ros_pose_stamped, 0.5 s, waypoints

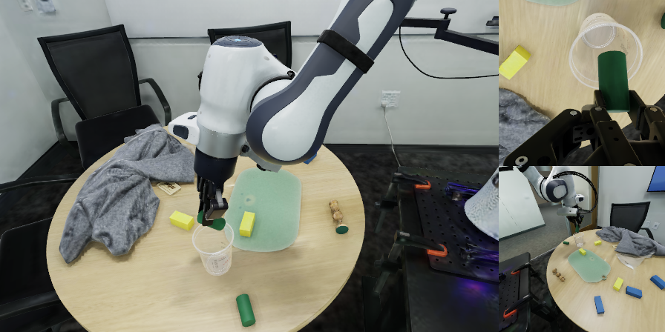R 615 211 187, 20 15 -97, -59 81 1, 28. Camera 405 574 651, 23 -73 -64, -96 -27 -3
pose: {position: {x: 0.6146, y: 0.2108, z: 0.1866}, orientation: {x: -0.306, y: 0.944, z: 0.042, w: 0.120}}
gripper: {position: 0.0280}

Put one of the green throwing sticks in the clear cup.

pose: {position: {x: 0.6168, y: 0.2115, z: 0.1239}, orientation: {x: -0.306, y: 0.944, z: 0.039, w: 0.116}}
gripper: {position: 0.0000}
